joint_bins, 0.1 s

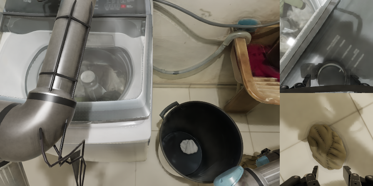R joints 21 -5 102 -186 -90 -130, 296 -700 207, -1 0 -100, -88 47 1, 52. L joints 83 -55 46 -99 -88 48, 820 336 1021, 33 0 -95, 78 57 27, 78. Camera 158 79 1575, 41 0 -91, 2 -100 0

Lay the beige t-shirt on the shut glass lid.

128 128 128 128 128 128 152 128 127 125 132 128 128 229
